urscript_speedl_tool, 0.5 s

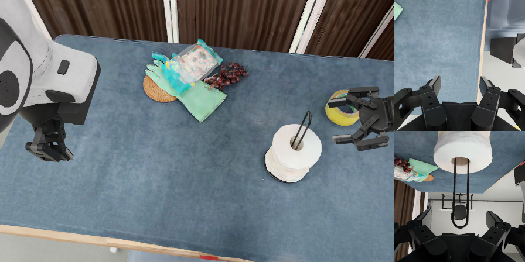R 305 603 362, -90 42 10, -11 0 -99, 85. L -217 475 254, 0 100 0, -10 0 -99, 60. Camera 844, 0 87 49, 100 0 0

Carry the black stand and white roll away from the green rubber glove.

speedl(in_tool([-0.012, 0.000, -0.046, 0.00, 0.00, 0.00]), a=5) # right
rq_move(1) # right
speedl(in_tool([0.000, 0.000, 0.000, 0.00, 0.00, 0.00]), a=5) # left
rq_move(76) # left
